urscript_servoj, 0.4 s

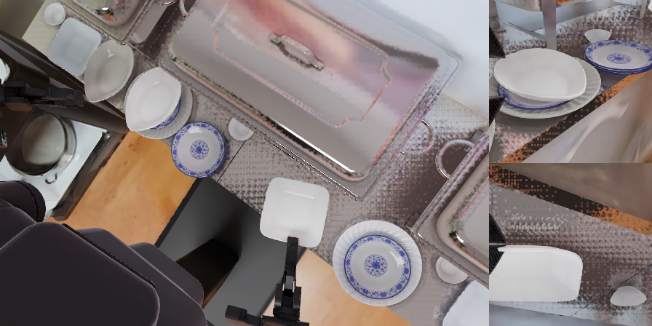R joints 32 -83 67 -148 59 54 -16, 166 -171 79, 70 41 -58, 52 26 82, 3. L joints 76 53 61 -89 -85 -68 47, 143 478 130, 53 -65 -54, -37 40 -84, 37. Camera 299 -114 862, -6 18 -98, 57 -80 -18
servoj([0.5653, -1.4487, 1.1774, -2.5861, 1.0378, 0.9434, -0.2804]) # right
rq_move(249) # right
servoj([1.3312, 0.9180, 1.0583, -1.5510, -1.4755, -1.1909, 0.8215]) # left
rq_move(169) # left

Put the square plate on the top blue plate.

servoj([0.5507, -1.7837, 1.1563, -2.4530, 0.5473, 0.6829, -0.8100]) # right
rq_move(255) # right
rq_move(165) # left
